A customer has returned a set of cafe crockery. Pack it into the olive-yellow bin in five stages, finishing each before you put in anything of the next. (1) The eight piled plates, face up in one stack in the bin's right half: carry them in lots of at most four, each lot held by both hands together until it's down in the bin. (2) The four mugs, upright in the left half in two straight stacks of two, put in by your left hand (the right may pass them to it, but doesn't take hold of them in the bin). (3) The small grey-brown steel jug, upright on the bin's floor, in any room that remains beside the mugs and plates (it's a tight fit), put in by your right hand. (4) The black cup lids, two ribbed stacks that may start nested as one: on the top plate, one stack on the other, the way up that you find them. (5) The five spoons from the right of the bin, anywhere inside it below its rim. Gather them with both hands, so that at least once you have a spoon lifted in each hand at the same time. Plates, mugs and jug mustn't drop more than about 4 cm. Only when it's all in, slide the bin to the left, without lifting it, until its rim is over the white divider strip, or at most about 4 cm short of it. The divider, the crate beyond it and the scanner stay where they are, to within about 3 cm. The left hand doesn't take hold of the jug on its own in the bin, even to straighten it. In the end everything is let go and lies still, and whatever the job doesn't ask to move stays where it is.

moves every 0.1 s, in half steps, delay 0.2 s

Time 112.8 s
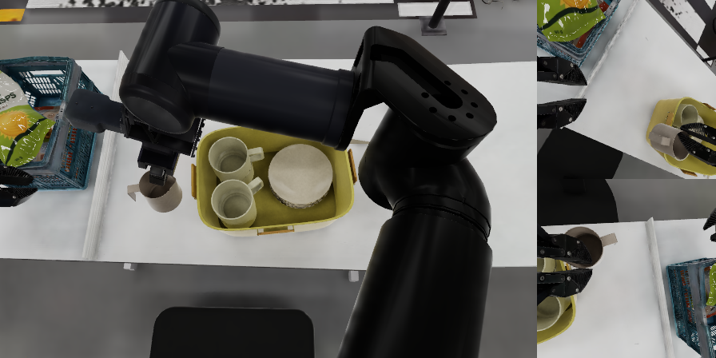C570 R450655311465594504512501599007e539575281 L378653305544587524547501412020e318563220

R625500485502478498494
R623500485500478498494
R619502485500478498494
R613500488500480500494
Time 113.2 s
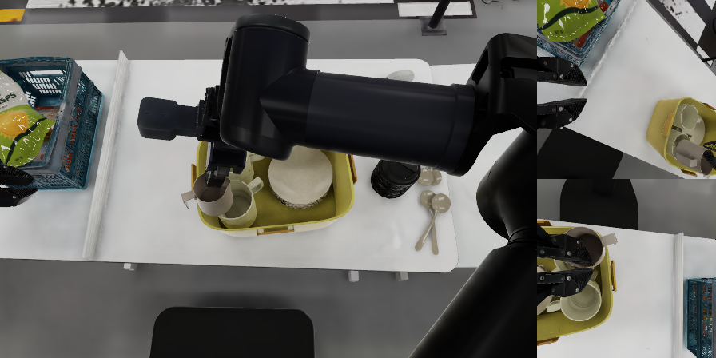C570 R472655309466594499497500600007e558568271 L378653305544587524547501412020e318563220

R583500489500486500494
R558502494500492500494
R524500495
R510500501
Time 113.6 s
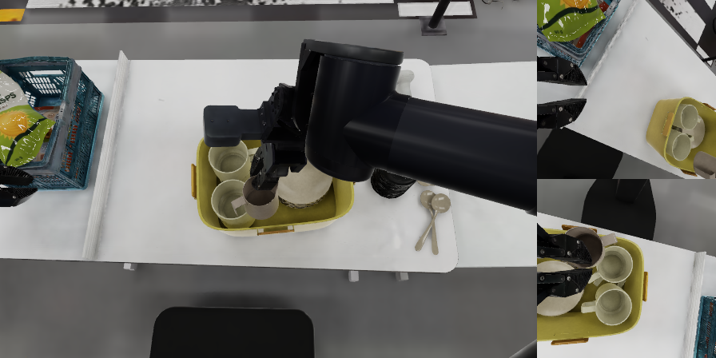C570 R489655307466594495485500599007e569564260 L378653305544587524547501412020e318563220

hold
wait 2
R504504504500502500494
R507510505500504500494
R509528505500506500494
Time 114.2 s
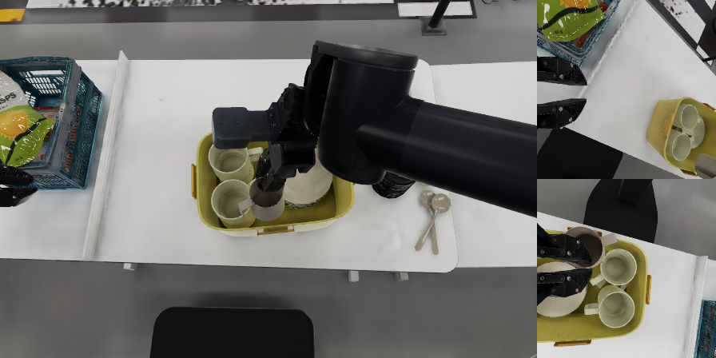C570 R491655307466594495485500599007e570564258 L378653305544587524547501412020e318563220

R510542503500506500494
R506556497
R500558496
R499546494
